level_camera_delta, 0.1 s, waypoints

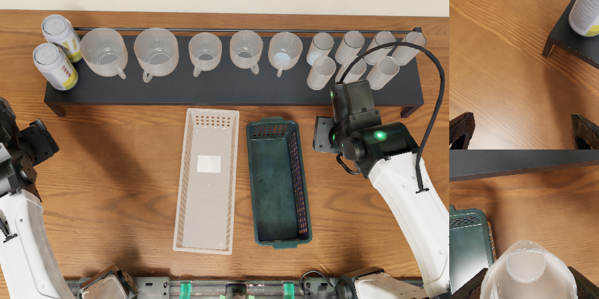R 248 744 282, 5 91 42, 100 -1 -9, 53. L -375 708 245, -33 77 54, 85 0 52, 70. Camera 928, 3 95 31, 100 -3 0

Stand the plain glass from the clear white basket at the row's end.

R660500570501485501486 L500500500499501500501
